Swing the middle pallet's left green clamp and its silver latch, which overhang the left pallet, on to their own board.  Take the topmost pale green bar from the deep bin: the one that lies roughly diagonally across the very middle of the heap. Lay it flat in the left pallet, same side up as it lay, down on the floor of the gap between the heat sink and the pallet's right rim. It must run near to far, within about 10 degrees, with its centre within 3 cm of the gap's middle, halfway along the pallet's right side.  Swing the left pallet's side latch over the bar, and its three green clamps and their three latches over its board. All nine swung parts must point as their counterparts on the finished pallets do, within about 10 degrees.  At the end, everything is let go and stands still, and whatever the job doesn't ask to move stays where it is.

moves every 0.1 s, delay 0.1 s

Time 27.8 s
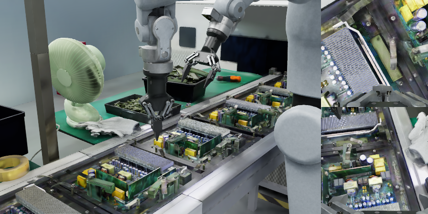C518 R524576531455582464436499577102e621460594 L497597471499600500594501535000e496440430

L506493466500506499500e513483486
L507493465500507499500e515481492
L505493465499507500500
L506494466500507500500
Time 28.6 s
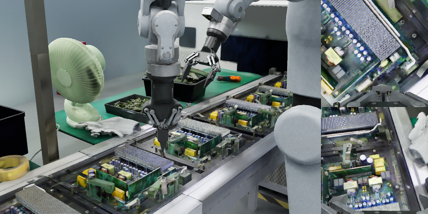C518 R524576531455582464436499577102e621460594 L500593444500600501599500516000e505430416

L505498473
L504498479500502500500
L503499489
L502499491
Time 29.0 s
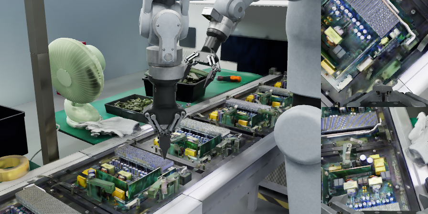C518 R524576531455582464436499577102e621460594 L501592434500600500599500512000e509427413

L501499490
L502499489500501500500
L502500492
L501500493500502500500
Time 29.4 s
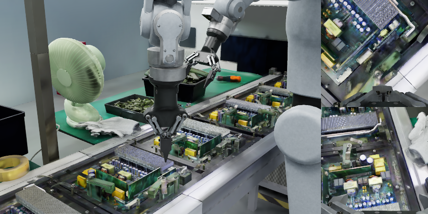C518 R524576531455582464436499577102e621460594 L502592430500600500599500511000e510426412

L501499494
L501499494
L501499494
L501499494
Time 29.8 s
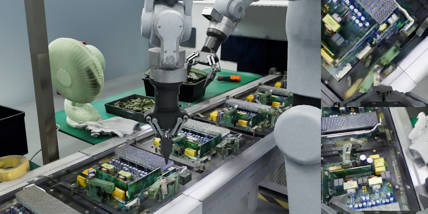C518 R524576531455582464436499577102e621460594 L502592427500600500600500510000e510426412

L500500497
hold
hold
hold
